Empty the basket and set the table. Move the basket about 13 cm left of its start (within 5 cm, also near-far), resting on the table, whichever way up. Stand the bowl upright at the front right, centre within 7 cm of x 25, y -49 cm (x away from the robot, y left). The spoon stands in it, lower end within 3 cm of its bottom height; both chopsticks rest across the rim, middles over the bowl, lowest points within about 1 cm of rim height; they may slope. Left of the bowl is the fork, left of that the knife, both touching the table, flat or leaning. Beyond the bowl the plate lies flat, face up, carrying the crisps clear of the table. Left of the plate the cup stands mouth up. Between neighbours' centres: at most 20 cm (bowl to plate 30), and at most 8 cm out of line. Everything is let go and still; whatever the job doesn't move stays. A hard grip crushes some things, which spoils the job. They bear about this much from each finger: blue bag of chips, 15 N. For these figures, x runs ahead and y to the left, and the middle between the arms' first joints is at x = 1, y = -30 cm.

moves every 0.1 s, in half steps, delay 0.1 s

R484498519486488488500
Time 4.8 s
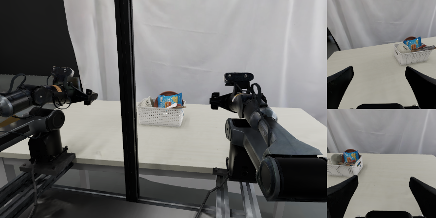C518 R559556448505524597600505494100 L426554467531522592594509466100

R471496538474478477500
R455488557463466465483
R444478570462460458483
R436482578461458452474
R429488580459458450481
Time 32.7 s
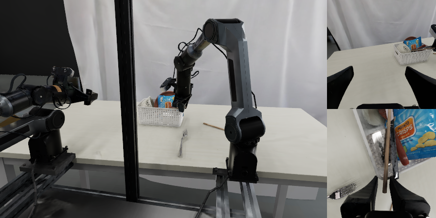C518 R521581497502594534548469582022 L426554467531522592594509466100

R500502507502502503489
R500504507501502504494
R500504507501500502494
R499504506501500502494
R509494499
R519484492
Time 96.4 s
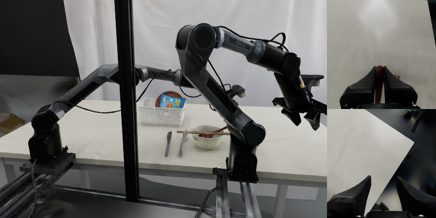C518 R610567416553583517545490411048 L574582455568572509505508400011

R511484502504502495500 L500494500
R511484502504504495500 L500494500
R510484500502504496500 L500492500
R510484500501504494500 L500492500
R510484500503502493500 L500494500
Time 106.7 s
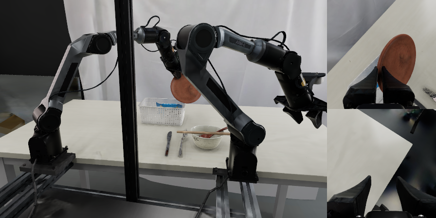C518 R611565416554582517543490410048 L518549517535578551558525422006

L538540470472468471495
L538544470470468472495
L538544470471468474495
L539546469470468475495
L539546469470468475495
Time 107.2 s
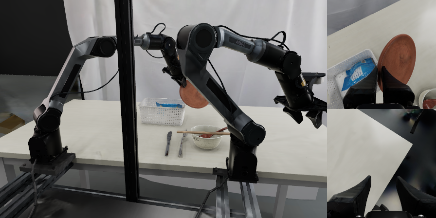C518 R611565416554582517543490410048 L524558511537581545577500436006

L538546468470468475495
L538546468471466477495
L538546468469466478495
L538548468470466479495
L538546468470464479495
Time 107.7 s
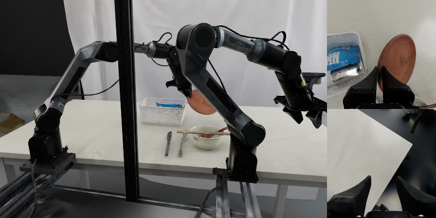C518 R611565416554582517543490410048 L530569504538585537588479458006

L541542471472464478495
L541538471472464478495
L542538472472464478495
L540538474472462478495
L539540475473462480495
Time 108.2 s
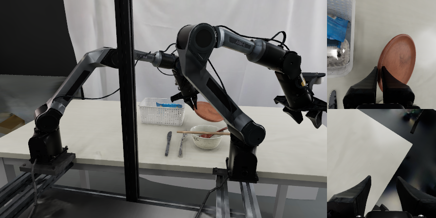C518 R611565416554582517543490410048 L536580498538588529592464487006

L534538478474464481495
L529534482478468484495
L523524488482474486495
L518518494490482490495
L515514497494490492495
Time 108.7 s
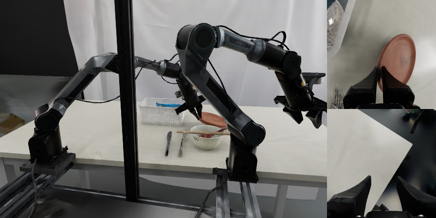C518 R611565416554582517543490410048 L540590494539589525589457515006

L514512500498496494495
L512510499501498494495
L509510499
L509510499
L508514497499500496495
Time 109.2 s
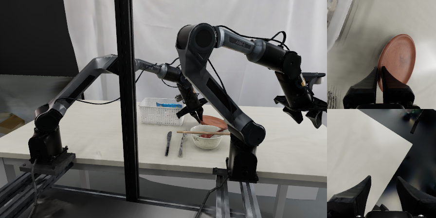C518 R611565416554582517543490410048 L541593494540588525588456519006

L506512498
L504508499
L503506498
L500506497
L500506497
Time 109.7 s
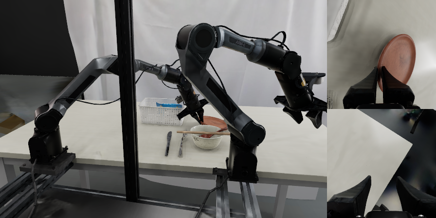C518 R611565416554582517543490410048 L542594494541588525587454519006

L500506497
L500506497
L500506497
L500506497
L500506497
L500506497
L500504497
L499504498
L499504498
L499504498498500501517
L499504498498500501517
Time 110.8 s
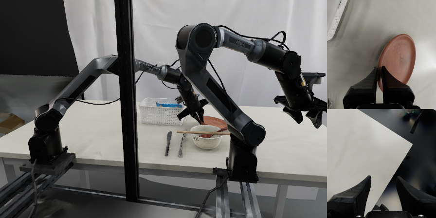C518 R611565416554582517543490410048 L542594494542588525586454519008

L499504498500500503512
hold
hold
hold
L487472492
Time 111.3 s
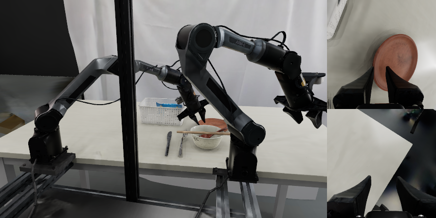C518 R611565416554582517543490410048 L542595494541588524587454519022

L472444485
L462416488508522504500
L457398494519544506500
L450400509527564510505
L440406523532570514505
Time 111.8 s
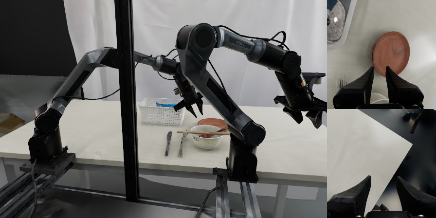C518 R611565416554582517543490410048 L538582491543587523589455504023

L430422540533570516508
L423432548536570516506
L421446552536570516509
L420456553536572516507
L420470553534572517510
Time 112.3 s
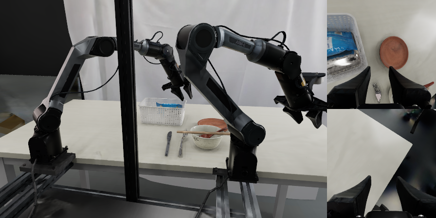C518 R611565416554582517543490410048 L525567500546586521582468452035

L420480553534572517507
L420492553533574518509
L421502552533574518506
L425514549532574517508
L427524550529574513505
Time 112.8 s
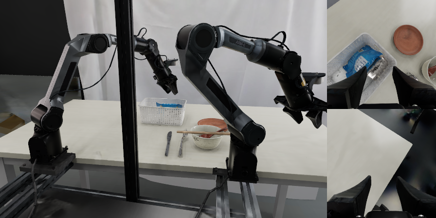C518 R611565416554582517543490410048 L511565511546587517553489416049

L434538545527576513500
L436552541524578513500
L450560533523576508500
L464560528522574504500
L483538517516550501500
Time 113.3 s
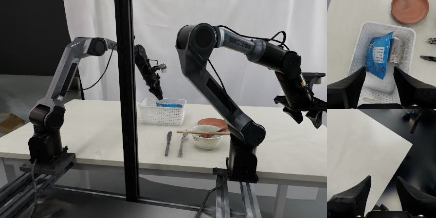C518 R611565416554582517543490410048 L497572521546588510503509400053

L492518506507526500500
L497502500502508499500
L500496497
L500496497
L500496497
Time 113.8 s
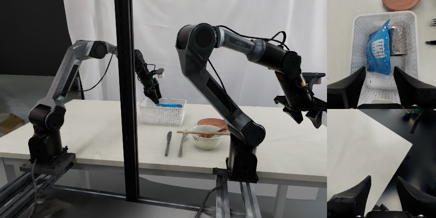C518 R611565416554582517543490410048 L494578523547588506482516403053

L499496498
L499496498
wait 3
L512520499
L523542498
L529558499
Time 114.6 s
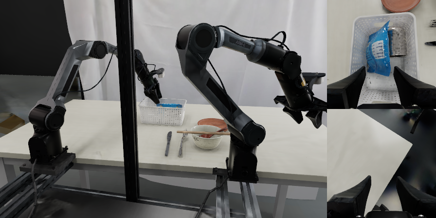C518 R611565416554582517543490410048 L495578523548588505482516403053

L534568500498502501500
L532564499
L530558501
L521534505
L515516507
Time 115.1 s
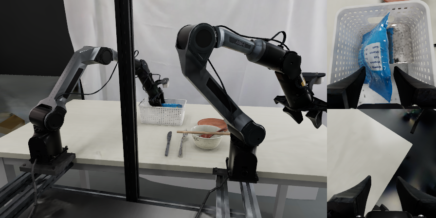C518 R611565416554582517543490410048 L500589522547588503481513403053

L507506507503498498495
L505504504502500499495
L504504502502500499495
L504506502502500499495
L504506502500500500495
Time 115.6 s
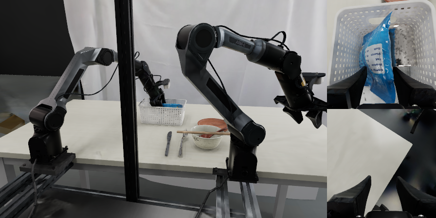C518 R611565416554582517543490410048 L501590523548588504481514403047

L503506500500498500495
L501506502501498502495
L500508500501500502495
L502508499
L502508499
